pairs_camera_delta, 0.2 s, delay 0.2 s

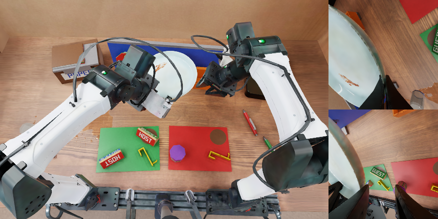R 128 -69 667, -46 27 85, 82 50 28, 37. L -40 -51 673, 31 1 95, -53 83 17, 4. Camera 799, 1 -45 -89

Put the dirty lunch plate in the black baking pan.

R: position x=+3 y=-9 z=-7 rotation rx=+1.8 ry=+0.4 rz=+0.6 grip=-1 | L: position x=+5 y=+18 z=+18 rotation rx=-2.5 ry=+0.1 rz=+2.6 grip=-4
